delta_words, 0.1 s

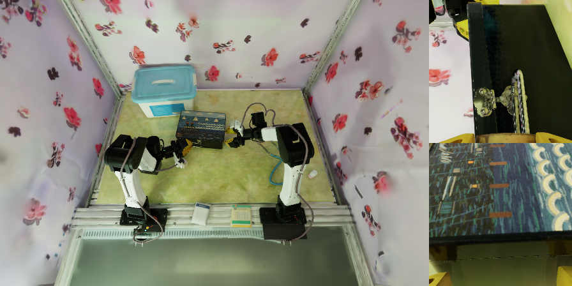R 64 892 548, -92 39 10, 10 0 99, 53. L -121 879 490, 89 17 41, -15 98 -9, 29. Camera 950, 0 87 50, 100 0 0

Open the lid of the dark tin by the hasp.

R left 23 up 5 near 18 tipnear 1 ccw 5 tipleft 3 close 1 L right 21 up 12 near 18 tipaway 1 cw 6 tipright 1 close 10
